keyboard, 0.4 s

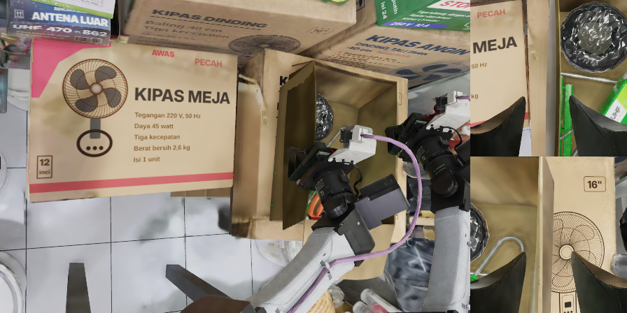R 650 687 141, 15 66 74, 99 -13 -9, 47. L 422 711 89, 2 59 81, 99 9 -9, 47. Camera 851, 36 93 10, 93 -36 0

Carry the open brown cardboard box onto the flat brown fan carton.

R> r9 L> r9
